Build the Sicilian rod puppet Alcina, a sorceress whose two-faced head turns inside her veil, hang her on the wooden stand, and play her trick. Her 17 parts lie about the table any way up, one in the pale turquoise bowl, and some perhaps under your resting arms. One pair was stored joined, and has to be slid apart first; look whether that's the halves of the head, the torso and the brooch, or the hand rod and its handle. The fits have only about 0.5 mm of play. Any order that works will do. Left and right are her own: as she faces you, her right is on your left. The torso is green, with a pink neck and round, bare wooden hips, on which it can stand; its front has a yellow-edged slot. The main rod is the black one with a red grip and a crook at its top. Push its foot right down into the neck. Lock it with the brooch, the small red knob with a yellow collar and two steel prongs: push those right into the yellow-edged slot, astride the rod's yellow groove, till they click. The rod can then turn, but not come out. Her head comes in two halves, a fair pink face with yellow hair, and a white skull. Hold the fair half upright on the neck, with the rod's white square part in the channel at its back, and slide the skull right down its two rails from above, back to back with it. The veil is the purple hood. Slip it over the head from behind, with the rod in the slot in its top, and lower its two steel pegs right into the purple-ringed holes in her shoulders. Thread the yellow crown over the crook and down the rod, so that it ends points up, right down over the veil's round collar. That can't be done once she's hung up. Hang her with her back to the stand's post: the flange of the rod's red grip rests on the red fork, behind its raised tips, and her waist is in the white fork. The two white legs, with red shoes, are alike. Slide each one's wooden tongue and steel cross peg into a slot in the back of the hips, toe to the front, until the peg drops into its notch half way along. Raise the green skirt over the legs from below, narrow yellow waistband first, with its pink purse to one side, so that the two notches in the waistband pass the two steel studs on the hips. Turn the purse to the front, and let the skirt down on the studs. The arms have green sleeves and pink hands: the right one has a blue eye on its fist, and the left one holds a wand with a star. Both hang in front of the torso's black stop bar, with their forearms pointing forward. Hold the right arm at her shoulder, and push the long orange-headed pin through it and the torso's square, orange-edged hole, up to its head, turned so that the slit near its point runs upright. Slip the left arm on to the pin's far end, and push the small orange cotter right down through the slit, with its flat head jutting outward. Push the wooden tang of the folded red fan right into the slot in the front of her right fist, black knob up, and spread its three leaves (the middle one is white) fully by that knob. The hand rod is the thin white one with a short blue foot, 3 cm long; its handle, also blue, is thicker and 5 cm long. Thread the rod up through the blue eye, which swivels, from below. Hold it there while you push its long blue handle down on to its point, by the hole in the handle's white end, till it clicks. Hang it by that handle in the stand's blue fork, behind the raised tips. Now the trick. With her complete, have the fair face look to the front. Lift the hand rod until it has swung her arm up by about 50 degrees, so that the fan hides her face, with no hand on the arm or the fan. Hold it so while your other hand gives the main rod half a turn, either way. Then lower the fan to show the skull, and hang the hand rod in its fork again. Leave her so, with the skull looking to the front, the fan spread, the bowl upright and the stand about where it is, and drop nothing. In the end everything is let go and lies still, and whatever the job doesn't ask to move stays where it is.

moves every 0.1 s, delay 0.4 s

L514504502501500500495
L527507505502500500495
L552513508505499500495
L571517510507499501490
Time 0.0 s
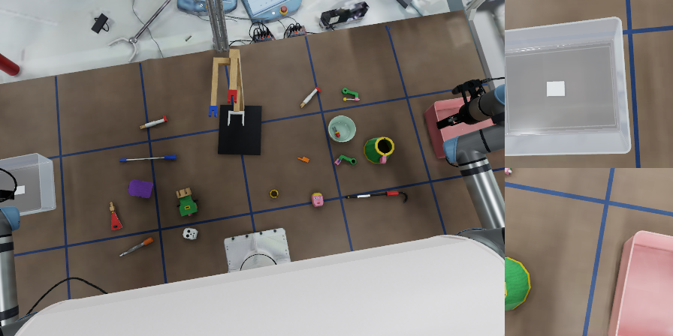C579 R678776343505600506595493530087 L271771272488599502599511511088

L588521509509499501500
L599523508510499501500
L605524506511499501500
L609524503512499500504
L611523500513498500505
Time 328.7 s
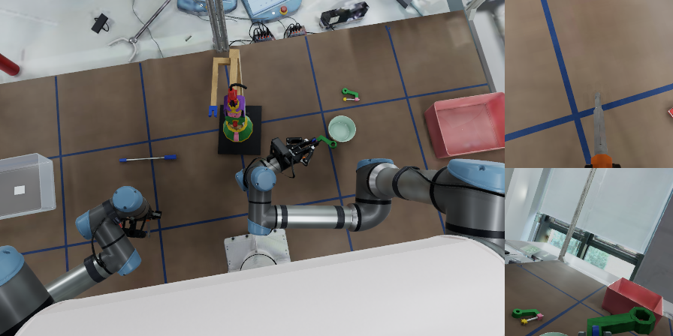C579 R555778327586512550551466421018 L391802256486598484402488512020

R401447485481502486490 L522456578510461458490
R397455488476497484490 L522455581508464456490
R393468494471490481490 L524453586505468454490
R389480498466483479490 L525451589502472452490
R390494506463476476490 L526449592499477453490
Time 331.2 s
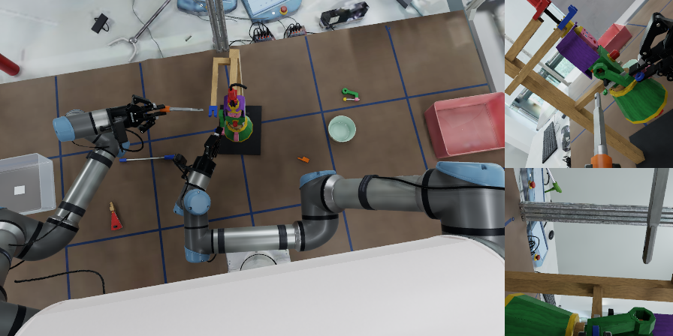C579 R466765335536504593499400505018 L418752348588534533498572431020

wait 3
R500500501
R501500502
R501500503
R502500504
R502500505
R503500505
R503499505
R503499505
R503499505
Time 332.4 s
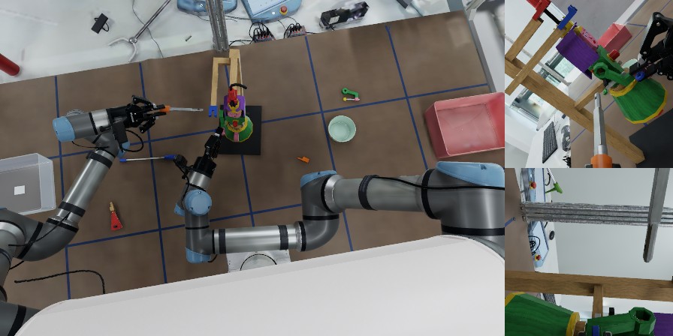C579 R466765335536504593499400505018 L418752348588534533498572431020

R502499505
R502499505
R502499504
R502499504
R502499504
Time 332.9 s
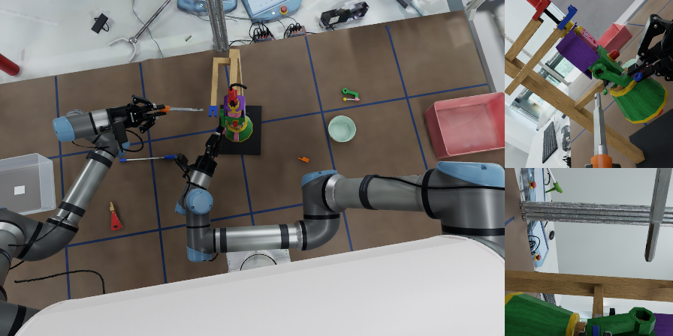C579 R467765336536504593499400505018 L418752348588534533498572431020

R502499504
R502499504
R502499503
R501500503
R501499502
R501499502
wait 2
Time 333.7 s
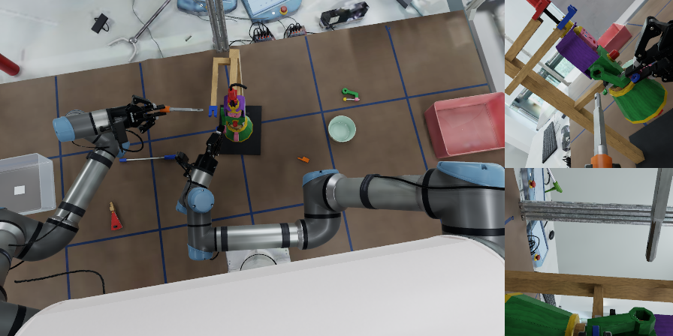C579 R468765337536504593499400505018 L418752348588534533498572431020

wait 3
L508500500
L516500499
L525500499
L532499499
L533499499
L532499499
L528499499
L524499499499500500490
L517499499
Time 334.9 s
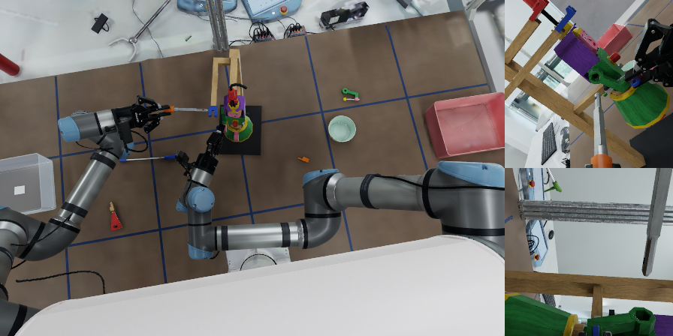C579 R468765338536504593499400505018 L423752348588534533498572431020

L511499499
L506499499
L503500499
L502500500
hold
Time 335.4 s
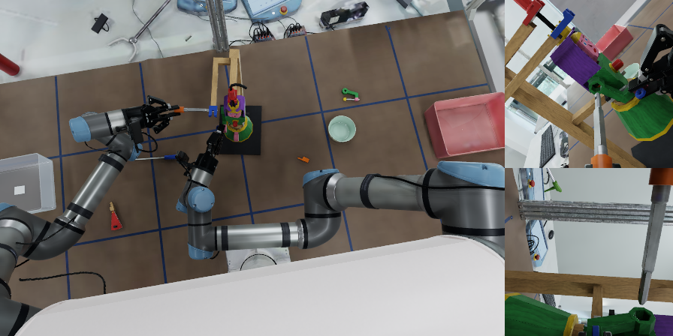C579 R468765338536504593499400505018 L431752348588535533498572430020

hold
hold
hold
hold
L499500500
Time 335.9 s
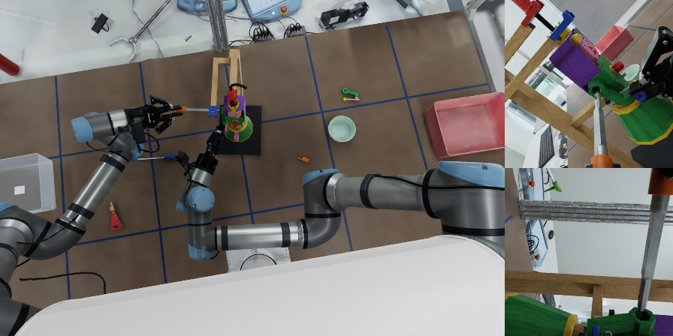C579 R468765338536504593499400505018 L432752347588535532498571430020

L500500500
L502500500
L503500500
L504500500
L505500500
L505499499
L504499499
L504499499
L505499499
L505499499
L505500499
L505500500
L505500500
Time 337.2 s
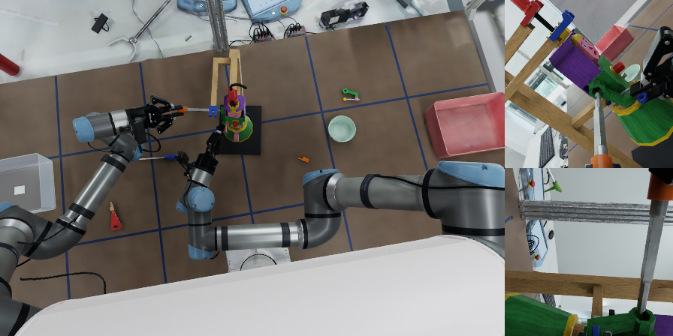C579 R468765338536504593499400505018 L433752347588535533498572430020

L505500500
L505499500
L504499499
L504499499
L504500499
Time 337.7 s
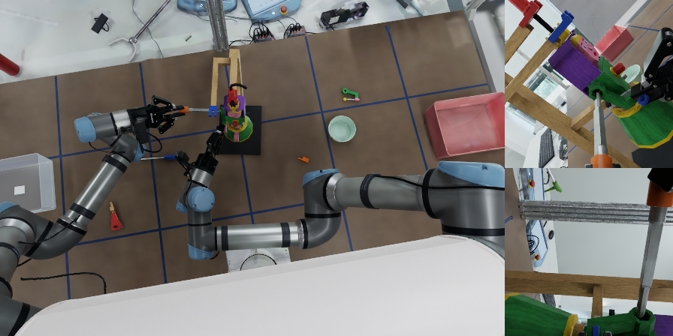C579 R468765338536504593499400505018 L435752347588535533498572430020

L504500499
L504500500
L504500500
L504499500
L505499500
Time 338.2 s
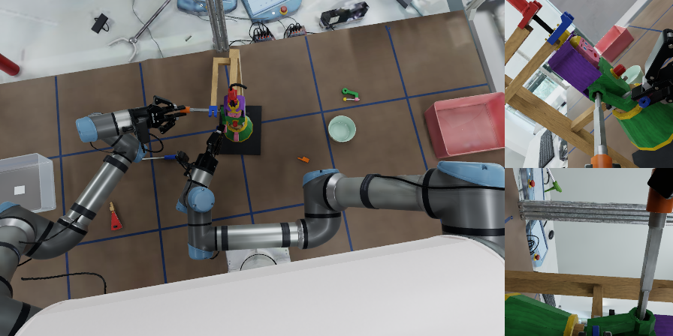C579 R468765338536504593499400505018 L436752347588535533498572430020

L504499499
L504500499
L504500499
L503500500
L503500500
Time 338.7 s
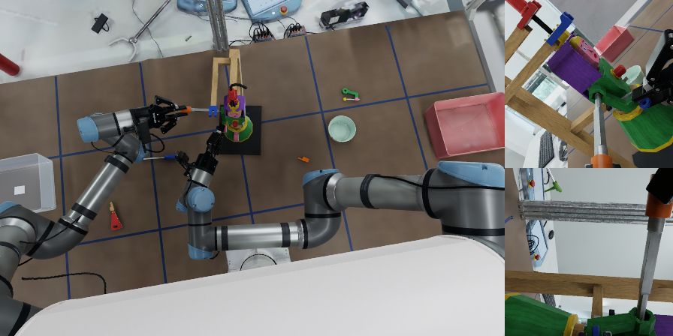C579 R468765338536504593499400505018 L437752347588535533498572430020

L504500500
L504500500
L504500500
L504499499
L504499499
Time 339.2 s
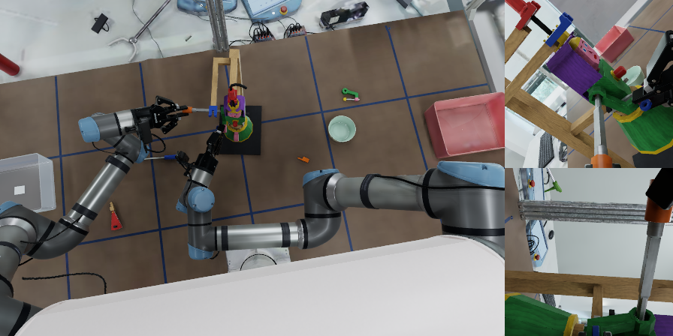C579 R468765338536504593499400505018 L438752347588535533498572430020

L504499499
L504500499
L504500500
L504500500
L504500500
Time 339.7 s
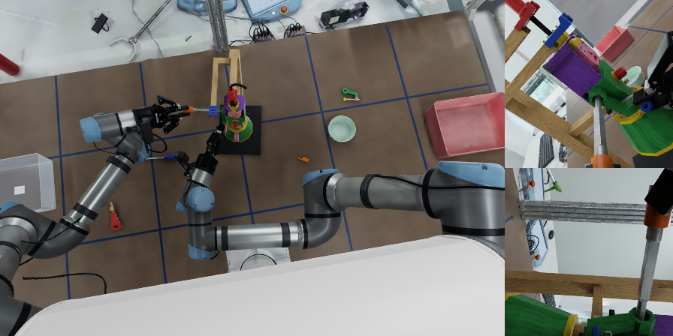C579 R468765338536504593499400505018 L439752347588535533498572430020

L504500500
L504500499
L504500499
L504500499
L504500500
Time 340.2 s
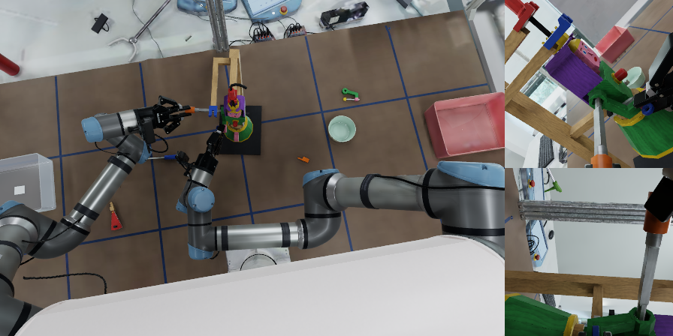C579 R468765338536504593499400505018 L440752347588535533498572430020

L504500500
L504500500
L503500500
L502500499
L503500499
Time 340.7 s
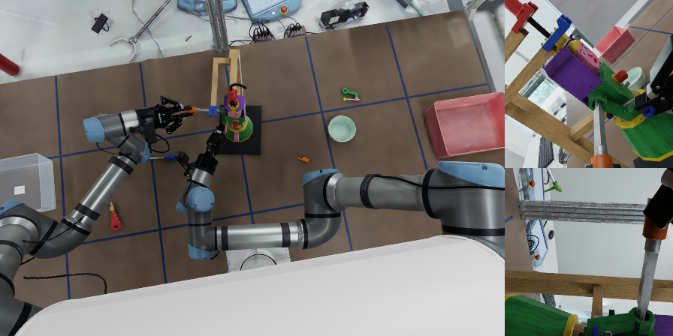C579 R468765338536504593499400505018 L441752347588535533498572430020

L503500499
L503500500
L503500500
L504500500
L504500500
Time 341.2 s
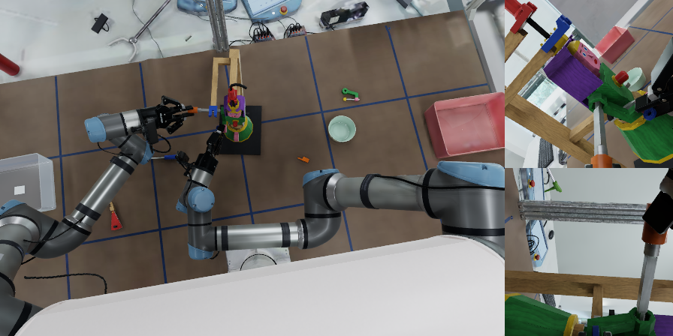C579 R468765338536504593499400505018 L442752347588535533498572430020

L504500500
L503500500
L503500500
L503500499
L503500499
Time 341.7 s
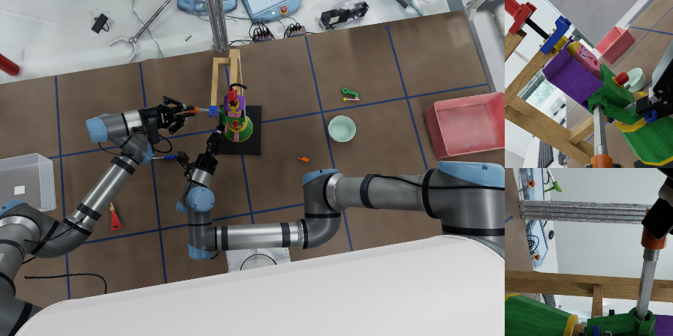C579 R468765338536504593499400505018 L444752347588535533498572430020

L503500499
L504500500
L503500500
L503500500
L503500500
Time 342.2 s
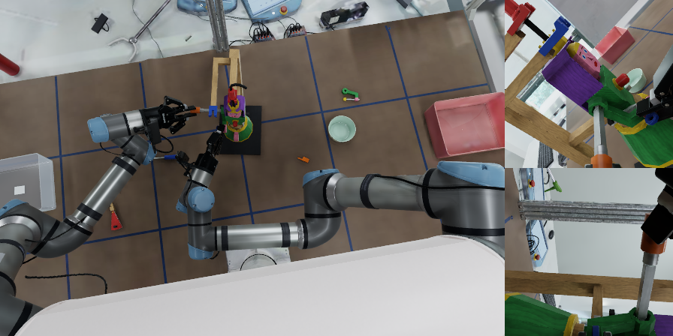C579 R468765337536504593499400505018 L445752347588535533498572430020

L503500500
L503500500
L503499500
L503499500
L503499500
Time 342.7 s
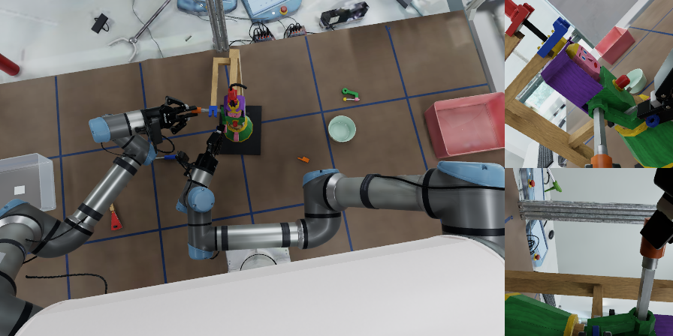C579 R468765337536504593499400505018 L446752347588535533498572430020

L504500500
L503500500
L503500500
L503500499
L504500499
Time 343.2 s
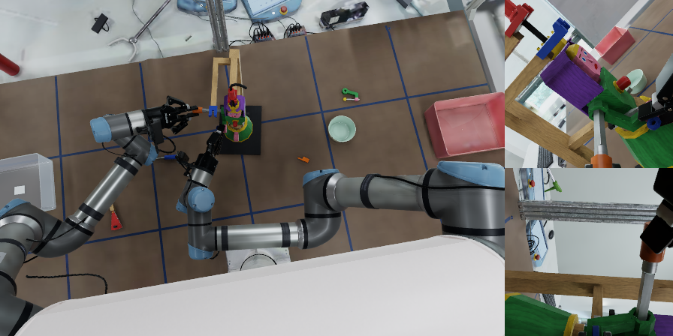C579 R468765338536504593499400505018 L447752347588535533498572430020

L504500499
L503500500
L503500500
L503500500
L503500500
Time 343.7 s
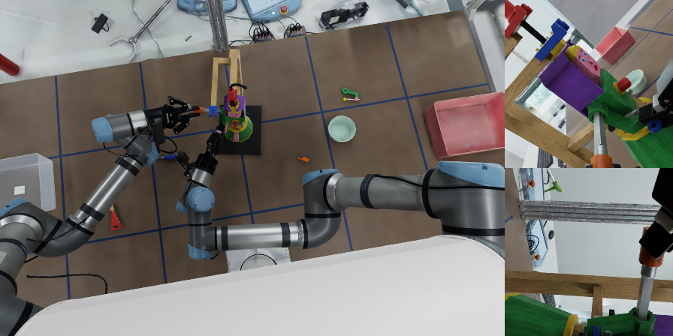C579 R468765338536504593499400505018 L448752347588535533498572430020

L503500500
L503500500
L503500500
L504500500
L504500500
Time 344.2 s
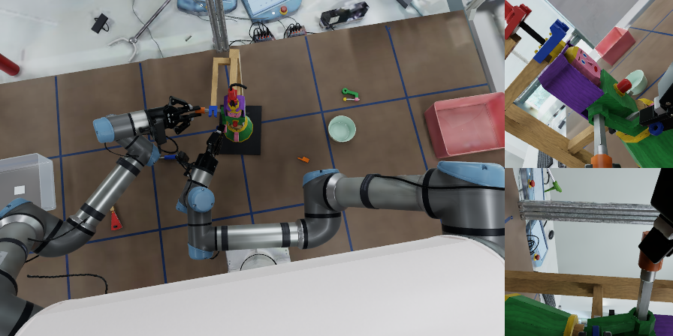C579 R468765338536504593499400505018 L449752347588535533498572430020

L504500499
L503500499
L503500499
L502500500
L502500500
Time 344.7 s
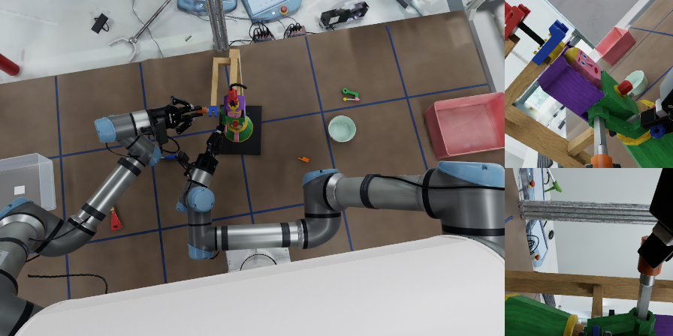C579 R468765338536504593499400505018 L450752347588535533498572430020

L503500500
L503500500
L503500500
L503500500
L503500500
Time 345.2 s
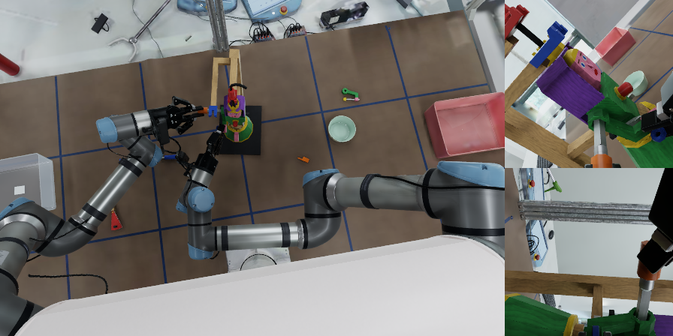C579 R468765338536504593499400505018 L451752347588535533498572430020

L503500500
L502500500
L502500499
L502500499
L503500499
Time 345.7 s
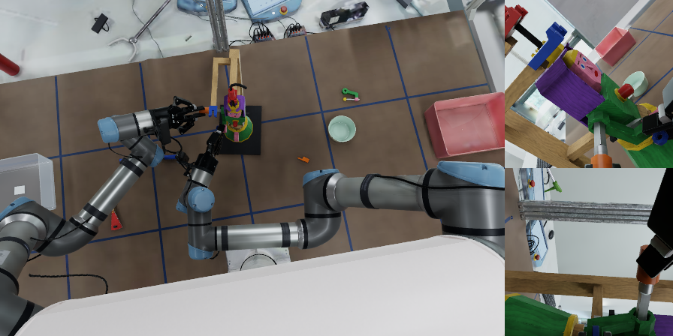C579 R468765338536504593499400505018 L452752347588535533498572430020

L503500500
L503500500
L503500500
L503500500
L502500500
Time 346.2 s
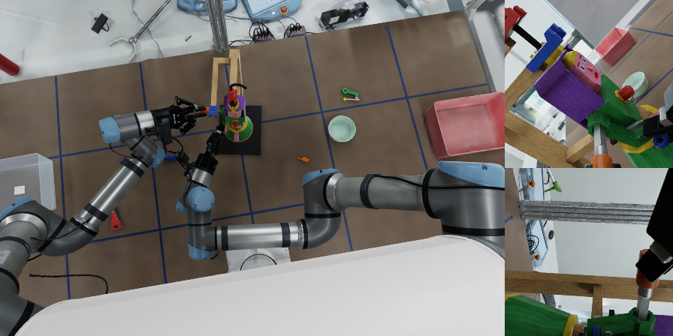C579 R468765338536504593499400505018 L453752347588535533498572430020

L502500500
L502500500
L503500500
L503499500
L503499500
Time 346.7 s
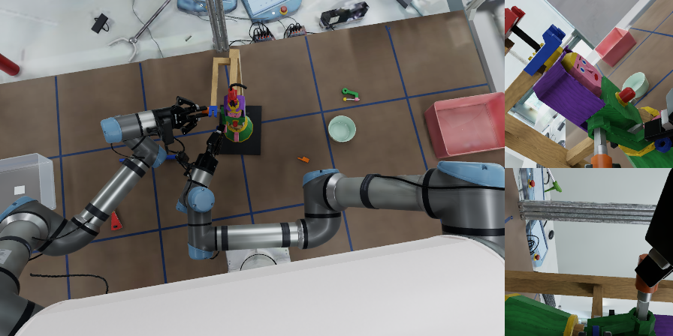C579 R468765338536504593499400505018 L455752347588535533498572430020

L502500500
L502500500
L502500499
L502500499
L502500499
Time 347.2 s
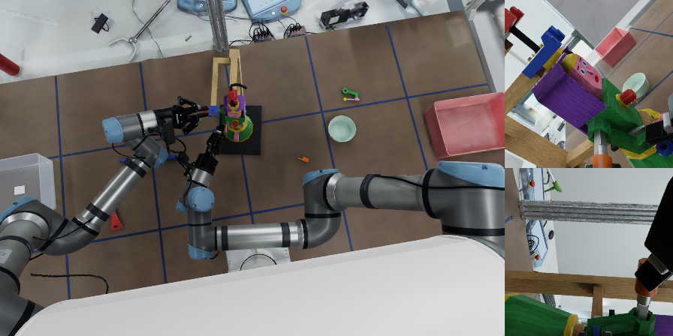C579 R468765338536504593499400505018 L456752347588535532498572430020

L502500500
L502500500
L502500500
L502500500
hold
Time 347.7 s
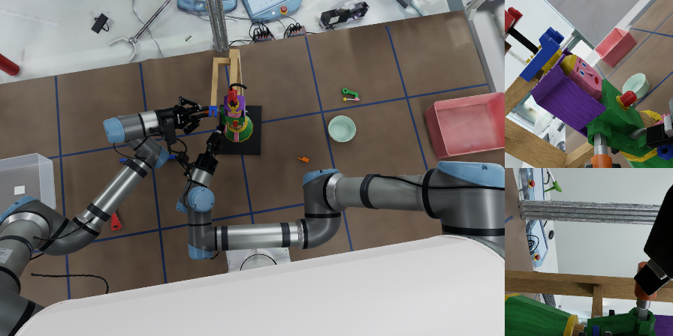C579 R468765338536504593499400505018 L457752346588535533498572430020

hold
hold
hold
hold
hold
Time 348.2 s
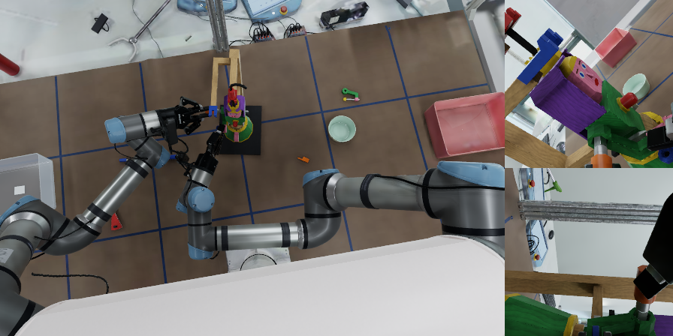C579 R468765338536504593499400505018 L458752346588535533498572430020

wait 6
R500500500501500500514
R500500500501500500512
R500500500501500500512
R499500500500500500512
R499500500500500500508
hold
hold
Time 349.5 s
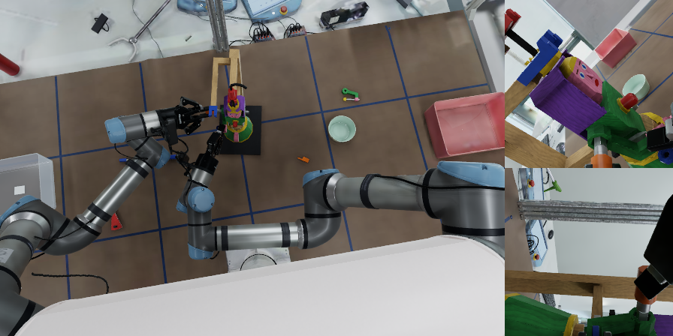C579 R468765338536504593499400505020 L458752346588535532497572430020

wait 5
R501500495
R502499490
R503499484
R503499478
R502498482
R501499487
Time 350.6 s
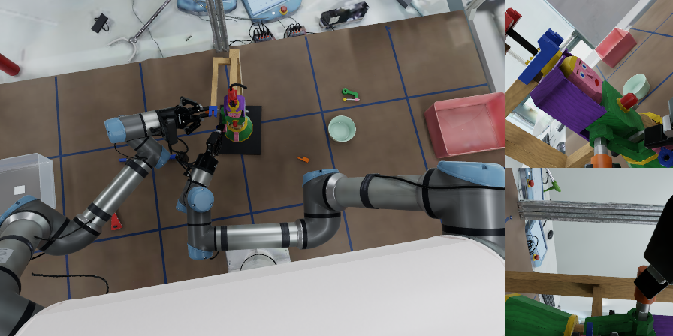C579 R468765337536504593499400504030 L458752346588535533498572430020

R500498492
R500499496
R500499497
R500499498
hold
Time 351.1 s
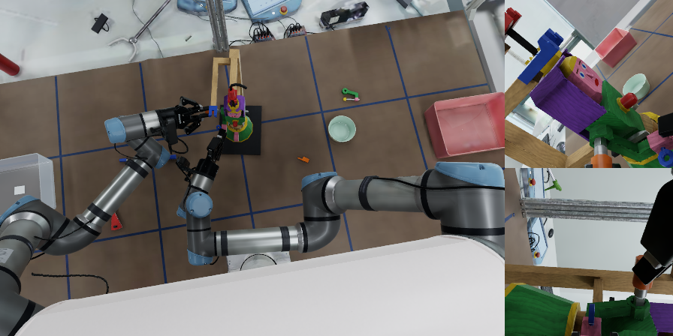C579 R469765333536504593499400504030 L458752346588535533498572430020

hold
hold
hold
hold
hold
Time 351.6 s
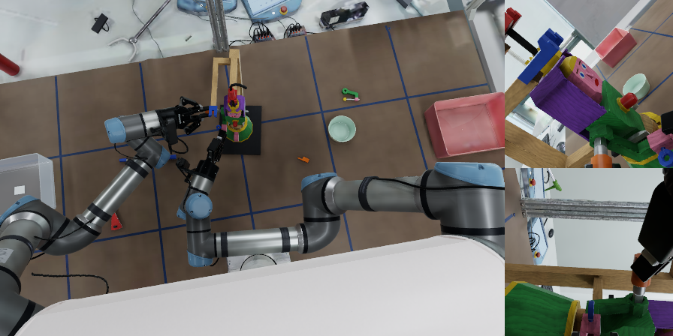C579 R469765332536504593499400504030 L458752346588535533498572430020

L502500500
L503500500
L504500500
L505500500
L505499500
L505499499
L505499499
L505499499
L505499499
L506499499
L505499499
L505499499
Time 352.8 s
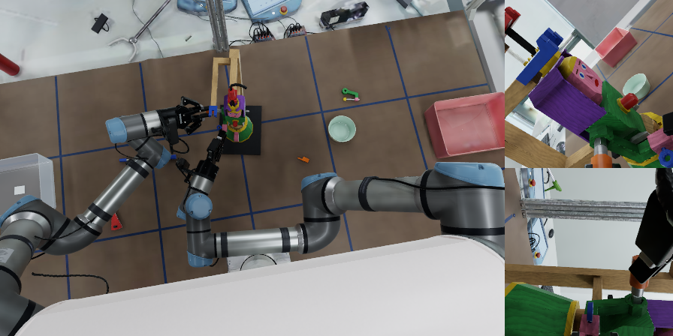C579 R469765332536504593499400504030 L458752347588535533498571430020

L505499500
L505499500
L505499500
L505499500
L504499500
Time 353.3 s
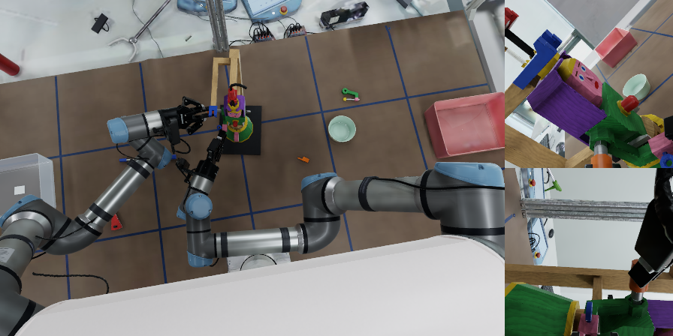C579 R469765332536504593499400504030 L460752346588535533498571430020

L504499499
L504499499
L505499499
L505499499
L505499500
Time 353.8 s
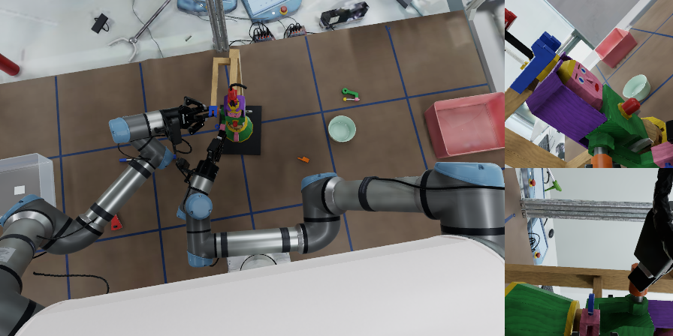C579 R469765332536504593499400504030 L461752346588535533498571430020

L504499500
L504499500
L504499500
L504499500
L503499500
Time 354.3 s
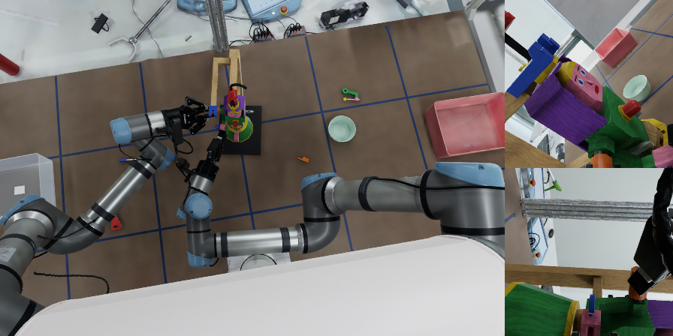C579 R469765332536504593499400504030 L462752346588535533498571430020

L503499500
L502499500
L502499499
hold
hold
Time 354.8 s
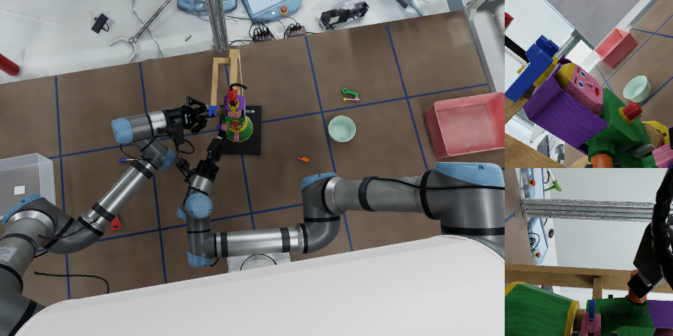C579 R469765332536504593499400504030 L463752346588535533498571430020

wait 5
R508500500
R516500499
R532499499
R545499498499500501500
R564498503494503502500
R580497507490505504500
R591494517487509507500
R598491527485512510500
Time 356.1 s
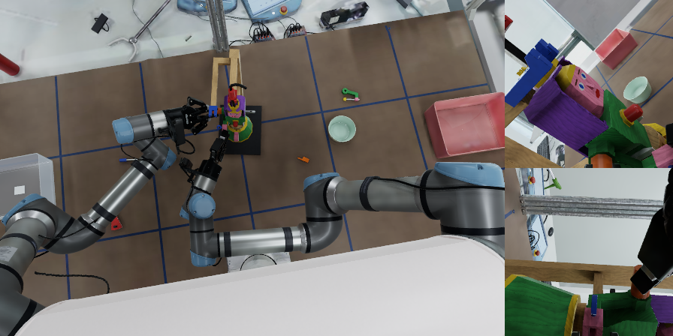C579 R473765332536504593499400504030 L464751346588535532498572430020

R600489533484515513500
R601488538484517515500
R601488539483516517500
R601489539483516518500
R601492538482513519500
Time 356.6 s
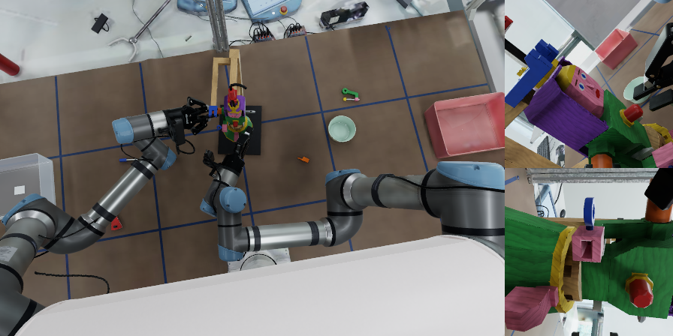C579 R496764336542514590504401514030 L464751346588535532498572430020

R601495536481511519500
R601500535480507518510
R601504534479504518510
R599510535477499516510
R598515536475495515510
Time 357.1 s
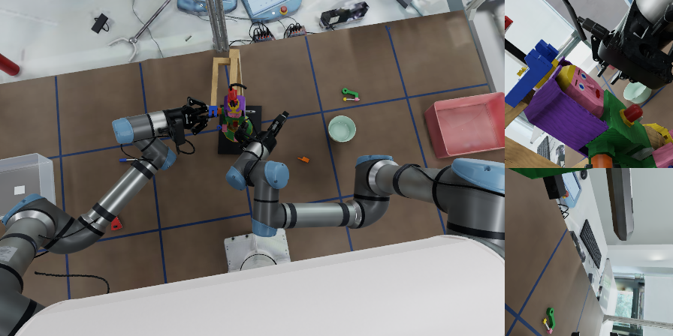C579 R527761347552537577524407528030 L464751346588535532498572430020

R593523539473491513500
R590529542471487511500
R583537546468483509500
R578543551467480507500
R570551557465478504500
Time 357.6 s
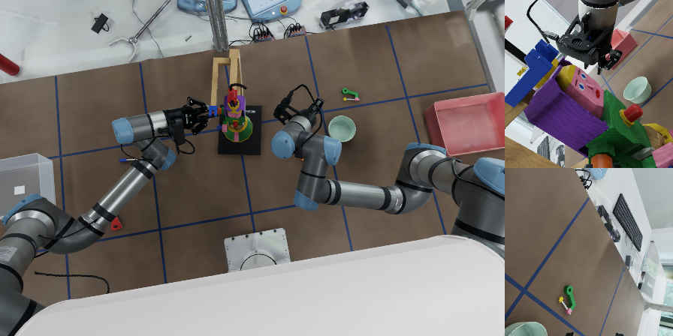C579 R558764359547562563541421547039 L464751346588535532498572430020

R563557561464477502500
R554562565463476501500
R547566568462475499500
R538569569462476499500
R531571569461477498500
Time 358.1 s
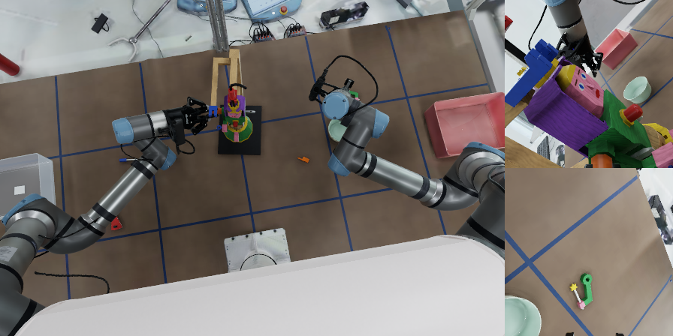C579 R581775371533582547538443573039 L464751346588535532498572430020

R522569555467482499500
R515567540473487499500
R509549525482492500500
R504532514489495500500
R501517507494497501500
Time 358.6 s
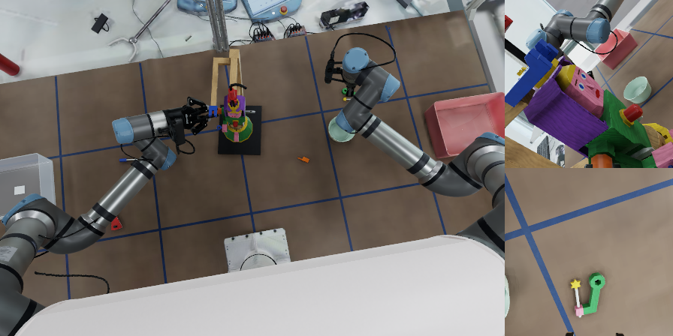C579 R597795391527595519516477596039 L464751346588535532498572430020

R499507504497499501500
R498503502
R498500502
R498499501
R498499501
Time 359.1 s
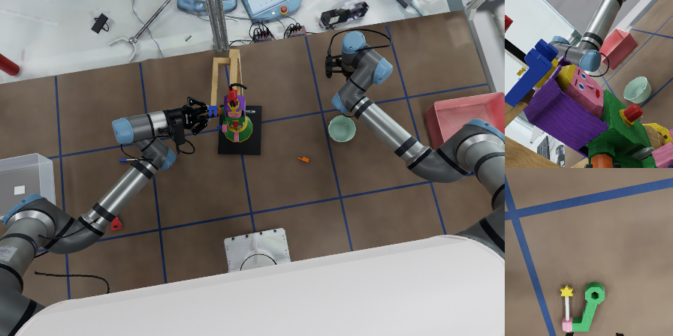C579 R601812401527596499505499600039 L464751346588535532498572430020

hold
hold
hold
hold
hold
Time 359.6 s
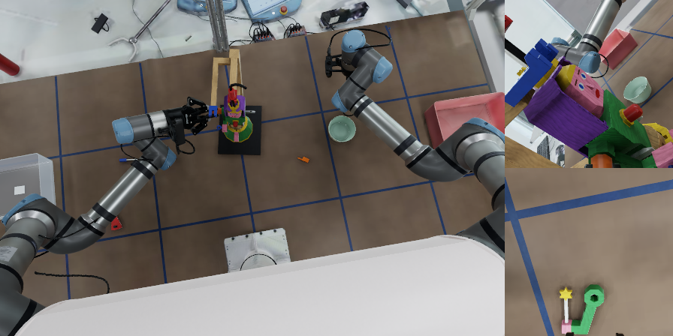C579 R601812401526597498505500600039 L464751346588535532498572430020

R500506500
R501512500
R501518500
R501523499
R500525498
R500520498
R499520498499499499500
R500519499
R500519499
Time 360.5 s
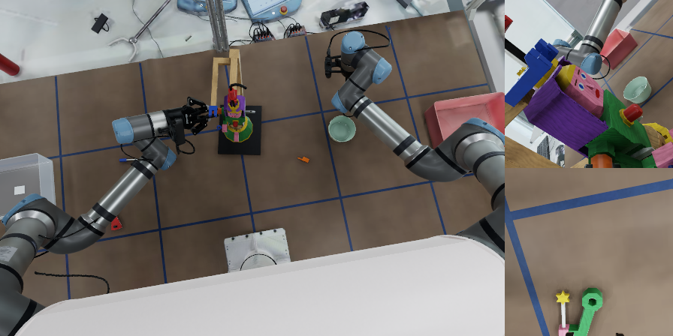C579 R601815402526597499505500600039 L464751346588535532498572430020

R500519499
R500518499
R500517499
R499513499
R500512498
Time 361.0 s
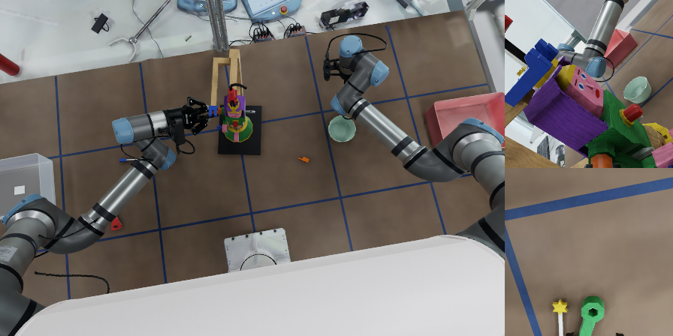C579 R601821402526597498505500600039 L464751346588535532498572430020

R500512498
R501511498
R501511498
R501511499
R501510499
